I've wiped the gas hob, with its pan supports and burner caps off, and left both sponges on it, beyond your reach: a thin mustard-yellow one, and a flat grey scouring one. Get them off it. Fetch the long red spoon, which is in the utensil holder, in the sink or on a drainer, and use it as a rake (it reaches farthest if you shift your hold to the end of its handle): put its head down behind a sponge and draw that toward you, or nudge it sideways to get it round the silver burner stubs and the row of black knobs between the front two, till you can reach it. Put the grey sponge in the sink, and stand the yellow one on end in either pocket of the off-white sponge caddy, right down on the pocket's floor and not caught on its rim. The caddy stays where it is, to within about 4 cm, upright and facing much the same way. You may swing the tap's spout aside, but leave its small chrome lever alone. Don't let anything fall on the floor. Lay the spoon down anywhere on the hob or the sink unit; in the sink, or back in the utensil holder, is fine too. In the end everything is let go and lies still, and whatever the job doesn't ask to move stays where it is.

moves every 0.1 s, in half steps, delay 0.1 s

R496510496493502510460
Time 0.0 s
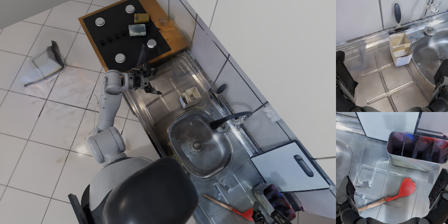C571 R615740208555560558571502430121e530750137 L495732366596526512513500401121e415754293

R493518490485506519460
R491526484476508530460e560434459
R490534480469510540460e575382425
R490540468461510541461
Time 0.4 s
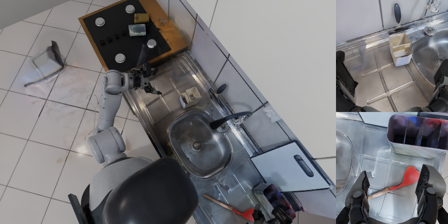C571 R612746207542578546566509426063e539738132 L495732366596526512513500401121e415754293

R493538463460510539476
R494536464461512541491e572352480
R498532459461514541500e566356504
R493536460461518544500e564360525
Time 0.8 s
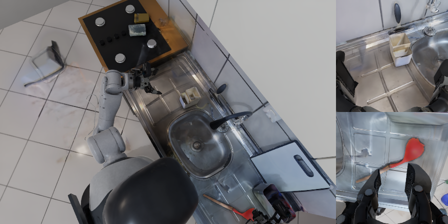C571 R608754203519595524561508421040e553714126 L495732366596526512513500401121e415754293

R489540456460522551500e565358547
R487548450457532556500e565354565
R484552444452542560500e564360585
R483556443452554557500e556386585
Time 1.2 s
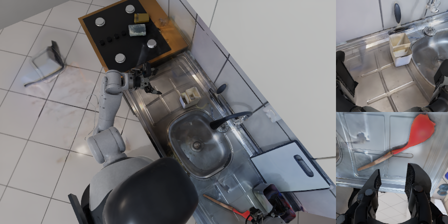C571 R602763202494599510553512416039e561700132 L495732366596526512513500401121e415754293

R483554443454566550500e545414578
R482546457467572533500e522450542
R482540484484564509500
R467536506499556499500
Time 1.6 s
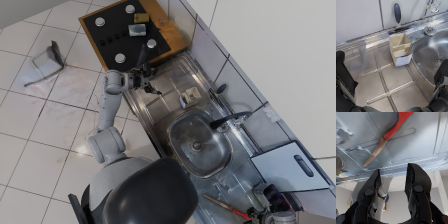C571 R598773197471596500508502400039e566689139 L495732366596526512513500401121e415754293

R460536510504554496500
R461532511506548495500
R470528503500548492500
R477520499499540493500e488448492
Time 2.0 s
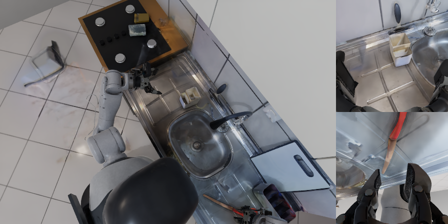C571 R591779200476596513475507404039e564687135 L495732366596526512513500401121e415754293

R480516496497530494500e488470490
R490506495497512497500
R496500501
hold
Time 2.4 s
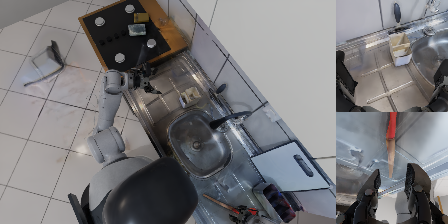C571 R589781200480597515462506408039e562682134 L495732366596526512513500401121e415754293

hold
R498526504492502491500
R497548508485502484500
R487540509488498490500
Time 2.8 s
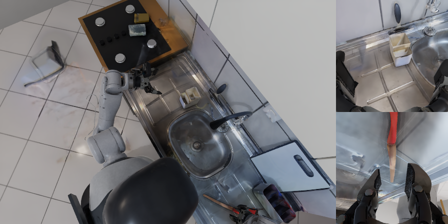C571 R590784200486598511460505408039e563682135 L495732366596526512513500401121e415754293

R488534508492498491500e515486535
R495532507492500491500e518480540
R496528501490500493500
R497524506495500494500
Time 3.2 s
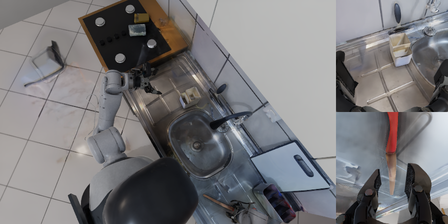C571 R589792202493600504460501408039e566681142 L495732366596526512513500401121e415754293

R494520503494500497500e511482536
R497514503e511474539
R503510497
R501512499
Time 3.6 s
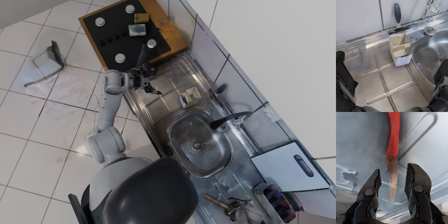C571 R588795202495600502460500408039e568679147 L495732366596526512513500401121e415754293

R500514500
R500514500e506484530
R500510500e506478533
R503502497
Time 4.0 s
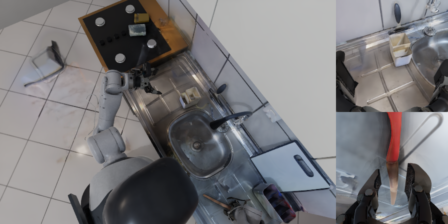C571 R587798203494600503460500408039e569678150 L495732366596526512513500401121e415754293

hold
hold
hold
R501502499500500500461
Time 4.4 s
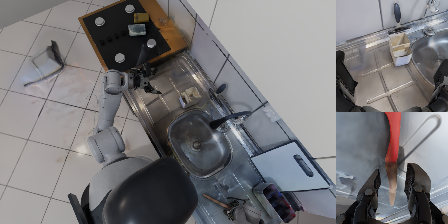C571 R588798202495600502460500408039e569677152 L495732366596526512513500401121e415754293

R500504500500500500461
R500502500500500500475
R500502500500498500489e501494510
R500502500500500500489e500494508
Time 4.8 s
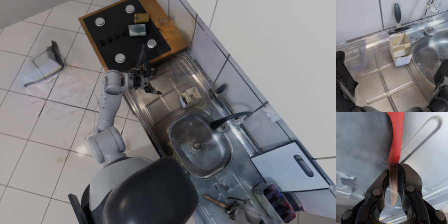C571 R588798203495600502460500408013e569676153 L495732366596526512513500401121e415754293

R499502499500500500489
hold
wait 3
R499470499
R499440499
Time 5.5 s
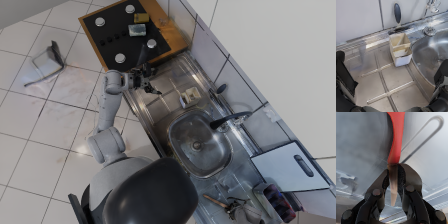C571 R588798202494600502460499408013e569675152 L495732366596526512513500401121e414754293

R491408519511498500490 Le469486501
R476394533520498501490e458440451 Le462482503
R442422561540494502490e459468437 L499506499
R419456583555490504490
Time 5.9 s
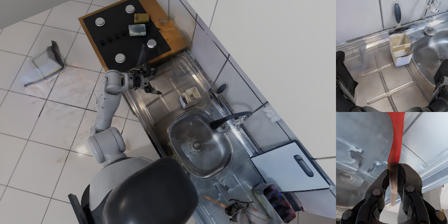C571 R582780209494598516463513408013e563669143 L495732366596527512513500401121e411752294

R396478585560490510490
R399480588560490510490
R396482587560490510490 L492508488489500494460e465486486
R397484586559490511490e492576461 L484516474478500491460e457486468
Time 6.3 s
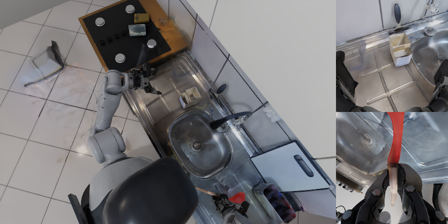C571 R565776225488585551469546417013e559675132 L495732365596525512513499401115e410752292

R396482587559490508490e506570486 L472534458464498487460
R398480593558492504490 L465536448454498480466
R398482596554492500490 L461540443450496478477
R398482602553492495490 L460540444449496479490
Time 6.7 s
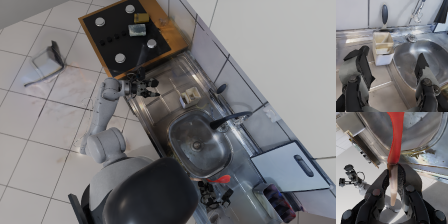C571 R544770247483550585473580447013e562689134 L489738355599514506511466406057e402749280

R401480605550492489490e552580599 L460540442447498478500
R405478609547494486490e541598609 L460544442447498478500
R416470615547500484490 L461546443449496479500
R418468618546502479490 L461544443449496479500
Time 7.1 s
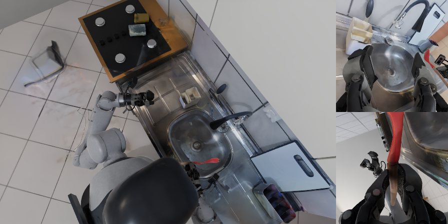C571 R529764269487519597486597479013e570705155 L482745343600498505503434425055e398745265

R424464624544504474490 L460542442447498478500
R432460627541508471490e469606618 L460544442447498478500
R436454629541510468490e451604610 L461544443449498479500e498472442
R443454628540514469490 L461542443449498479500e498472445
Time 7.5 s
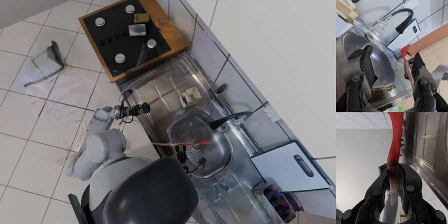C571 R517756294494491599509599510013e566723180 L474752331598484508489412454055e395739253

R447458622538514471490 L464538449453496481500
R448458612537512472490 L468536453455496484500
R461470585526508478490e436546569 L476528465468498489500
R472476561518506487490e449534544 L483520475478498493500e483478494
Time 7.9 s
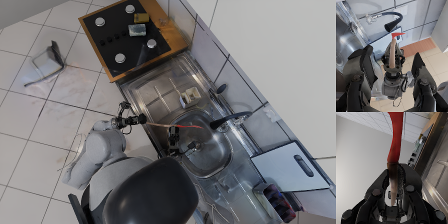C571 R507749315498467594531590532013e555734198 L468758321596475516478404481055e395735246

R492490532507506496490 L491510490489498497500e483484502
R497492514 L494508497
R500496503 L497502503
R503496503
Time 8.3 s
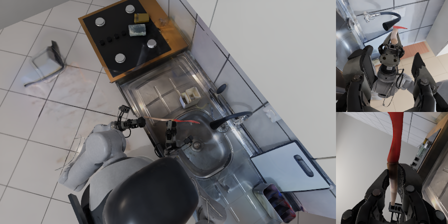C571 R506748319499465594533588534013e551737202 L467759320595474517476404485055e393733245

R503496503
hold
hold
hold
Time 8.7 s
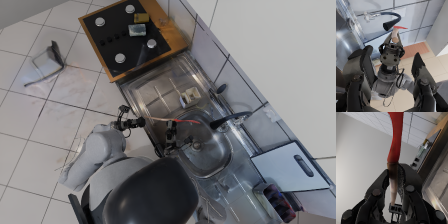C571 R506748319500464593533588534013e550737202 L467759320595474518477404485055e393733245

hold
L524490502499498501500
L544484503500496503500
L548480502501496501500
L534484501
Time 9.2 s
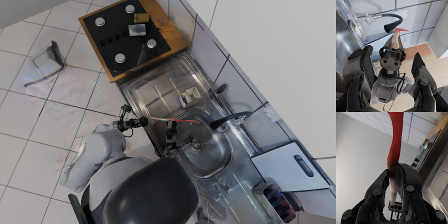C571 R506747319500464593533588534013e551737202 L473757321595477520479403485055e395733244

L527488503
L524492505499498499500
L522492504
L518494502
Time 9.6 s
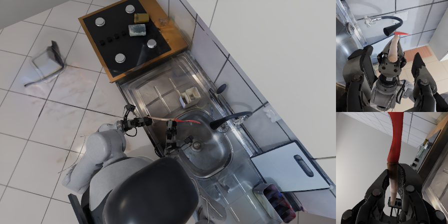C571 R506747319500464593533588534013e551737202 L478755321595476521479403485055e396735243

L515494502e494498505
L514496503e493498507
L513496499
L514496501
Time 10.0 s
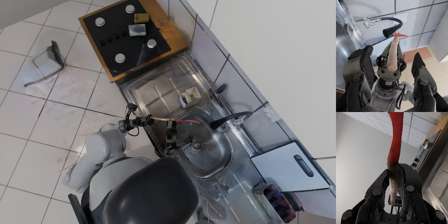C571 R506747319500464593533588534013e551737202 L481755322595476521479403485055e396735243

L513496502
L507498502
hold
hold
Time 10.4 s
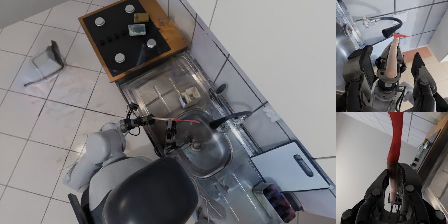C571 R506747319500464593533588534013e551737202 L482754322595476521479403485055e397736244

hold
L500500500499500501460
L500500500499500501460
L500500500501500501460
L500500500500498500477
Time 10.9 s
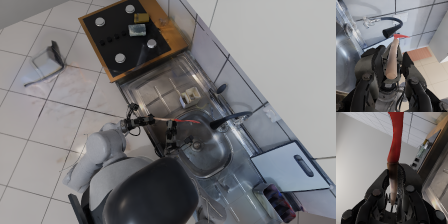C571 R506747319500464593533588534013e551737202 L483754322595477521479403485011e397735243

L499500501500498500490
L500498500500500500490
L500500500500500500490
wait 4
R500502500500500500540
R500502500500500500540
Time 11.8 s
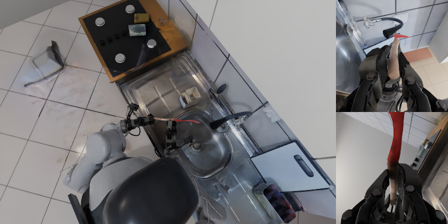C571 R506747319499464593533588534016e550737202 L482754322595476521479403485011e397735243

R499500499500500500539
R499500499500500500519
R499500499500498500506
hold
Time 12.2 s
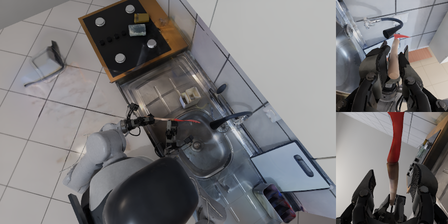C571 R506747319499464593533588534058e551737202 L482754322595476521479403485011e397735243

hold
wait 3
R500510473
R500522446
R511530417
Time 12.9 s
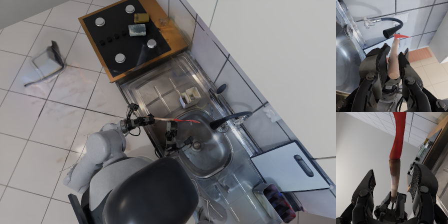C571 R506749314499464593533588535058e553738198 L482754322595476521479403485011e397735243

R521530399
R545518399e531504395 L491490519513494505490
R561506404e532494387 L481480539525488510490e494500508
R576496406 L470464565538480514490e497506511
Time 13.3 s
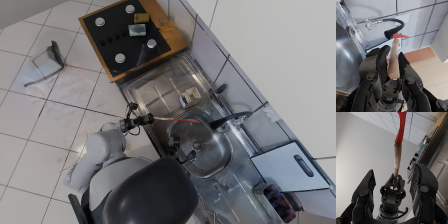C571 R513752294498464593533588535058e558737182 L481753326595478523483404477011e397736244

R573494406 L464458579547476519490
R572494407 L458452587550474519490
R572496407e506466386 L459450589550474519490
R572496407e495466382 L456448592550472522490
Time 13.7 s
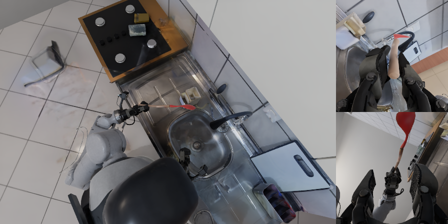C571 R525750276497464593532588535058e563730161 L473745342593482533504417444011e399739247

R575496404 L456448594549470523490
R571494408 L452446601541464527490
R569494412 L449444607534460528490
R554496432 L446442607526458531490
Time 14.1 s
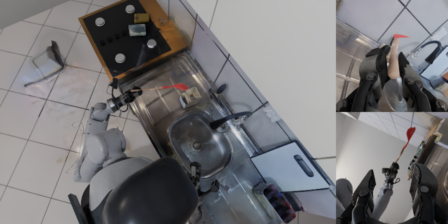C571 R539748257498464593532588535058e561722142 L464736363586489551535440428011e402745253

R540498449e478478447 L444444608518456535490
R518498475e484494471 L446444601510454534490
R510500491 L449446598506452533490
L452448593500452533490
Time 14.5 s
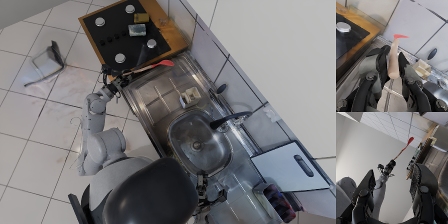C571 R544748251499465594533588534058e559718135 L453729382567504574567456441011e403748261

L455450590494454529490
L458452587492454529490
L459452586492454529490
L465454583490454528490
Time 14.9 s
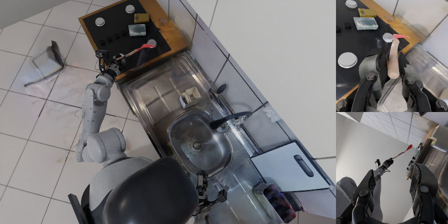C571 R544748251499464593533588534058e559718134 L442722402533522592592471473011e398746279

L464458585489454529490
L468460581489458529490
L468464575489462526490
L476474557493472520490
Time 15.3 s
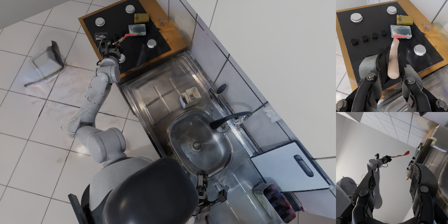C571 R544748251499464593533588534058e559718134 L433714418496534594599489508011e393734305

L483482540497480514490e516464559
L491494519495490507490e516490529
L498494507
L499496501
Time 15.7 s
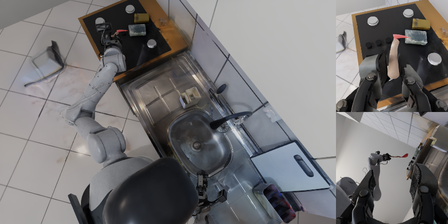C571 R544748251499464593533588534058e559718134 L430712425482537591598498520011e394726316

hold
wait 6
L513514523504498499490
L525530545509498498490
L532540547506502497490e546534515
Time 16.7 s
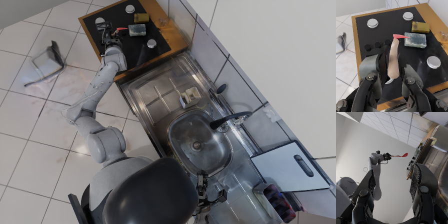C571 R544748251499464593533588534058e559718134 L432714430481533592598496521011e397727318

L532540547506502497490e555542515
L535542550507500496490
L531540545
L532540547506500497490
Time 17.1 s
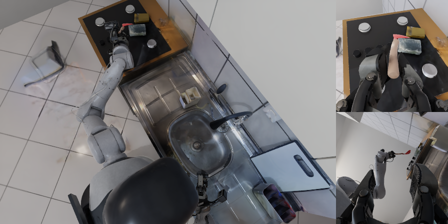C571 R544748251499464593533588534058e559718134 L437720438482529594598494521011e405733321

L532536550509500498490e567536511
L531540542e570538509
L522526524502500496490
L517516522
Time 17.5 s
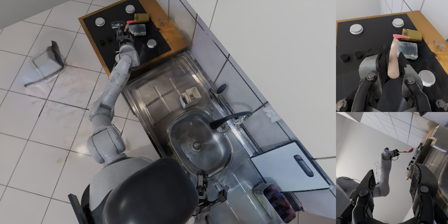C571 R544748251499464593533588534058e559718134 L442726448482525595597492521011e416737323

L516518523504500499490
L517522522
L516518518
L515514513501502499490e531512499
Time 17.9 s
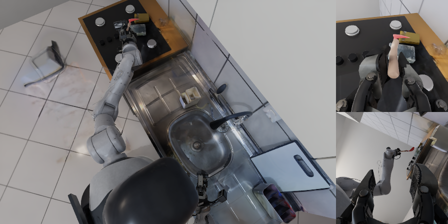C571 R544748251499464593533588534058e559718134 L445729452482523596597491521011e421739324

L512510510e530514497
L508512509
L505506509
L508508509503500500490
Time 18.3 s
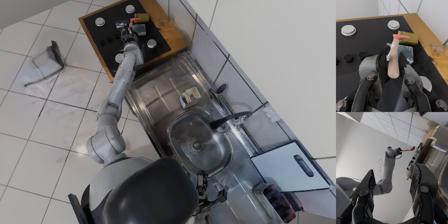C571 R544748251499464593533588534058e559718134 L446731454482522596597490521011e425740325

L511508509
L510510505
L507504502
L504504499
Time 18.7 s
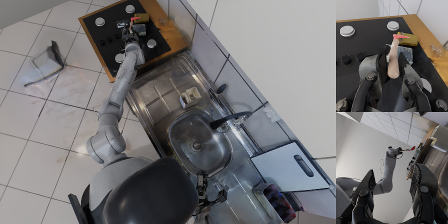C571 R544748251499464593533588534058e559718134 L447732456482521596597490521011e426739326

L504504499
L504502499
L504502499
L503502500
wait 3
L501494518484502501490
L500486535467504503490
L494462546466504504490
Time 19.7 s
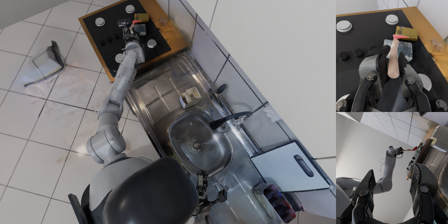C571 R544748251499464593533588534058e559718134 L448733458484533593598493519011e427734330

L495462548464504506490
L491480502481502503490
L485490457500502500490
L489510434
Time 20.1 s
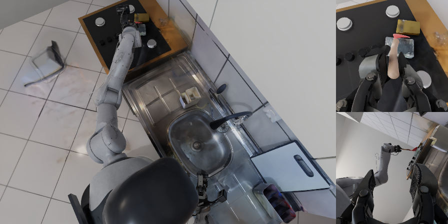C571 R544748251499464593533588534058e559718134 L447728461485546588598498518011e426724337

L487510433503504500490
L486508434
L485508433503504500490
L490508433
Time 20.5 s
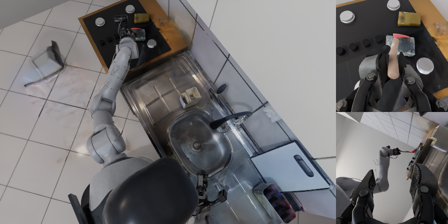C571 R544748251499464593533588534058e559718134 L445730446488544589599497514011e416733327

L493508433
L501508434501498499490
L507506434503494500490e496534460
L515506437503490500490e508532468
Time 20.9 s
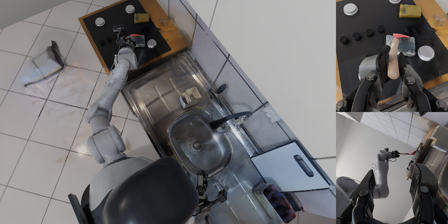C571 R544748251499464593533588534058e559718134 L445731432487542590599498516011e412739319

L524506437501490499490
L532506438501490499490
L531508439500488500490e531528480
L534508439500488500490e546538477
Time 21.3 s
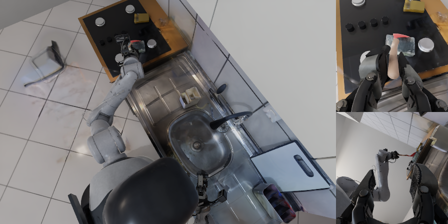C571 R544748251499464593533588534058e559718134 L449732420478541589597498525011e414743315

L538508438500488497490
L526504463
L521502470501496499490e548530475
L517502465501492499490e575544461
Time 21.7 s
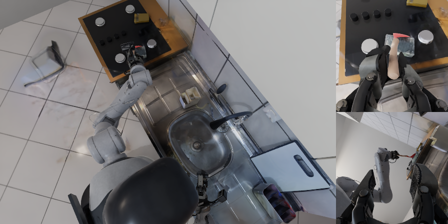C571 R544748251499464593533588534058e559718134 L453733411471539587595498532011e422749311

L527508462499492496490
L518504478
L514504482500498497490
L509502481501496499490e557520464
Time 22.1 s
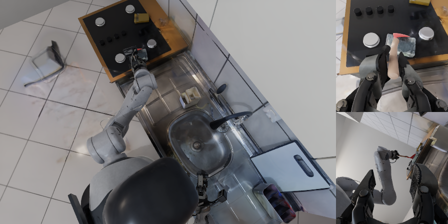C571 R544748251499464593533588534058e559718134 L456733406468540586593497536011e433755305

L512502481e570520461
L511504485499496496490
L505502487
L508502488499496499490e546506474
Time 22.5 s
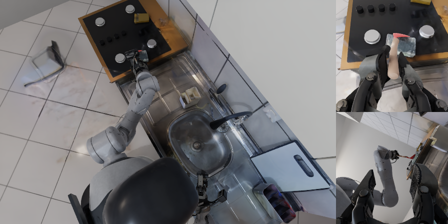C571 R544748251499464593533588534058e559718134 L458734402466539586593497538011e442757299

L508502488e560508464
L509502489500496497490
L503502492
L503502497e528500483
